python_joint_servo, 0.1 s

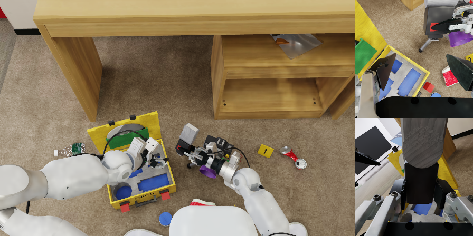R joints -52 68 3 88 49 -17 -31, 505 47 348, 53 85 -10, 66 -48 -58, 34. L joints 110 38 -53 -121 -106 8 -11, 458 134 395, 43 -41 -80, -66 -75 2, 80. Camera -8 50 1581, 47 1 -88, 0 -100 -1
right.servo_j([-0.907, 1.179, 0.055, 1.541, 0.855, -0.291, -0.545])
right.gripper.move(0.034)
left.servo_j([1.927, 0.671, -0.929, -2.105, -1.854, 0.145, -0.198])
left.gripper.move(0.080)

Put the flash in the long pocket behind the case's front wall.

right.servo_j([-1.014, 1.336, 0.039, 1.561, 0.931, -0.338, -0.404])
right.gripper.move(0.009)
left.servo_j([1.928, 0.671, -0.934, -2.104, -1.851, 0.143, -0.199])
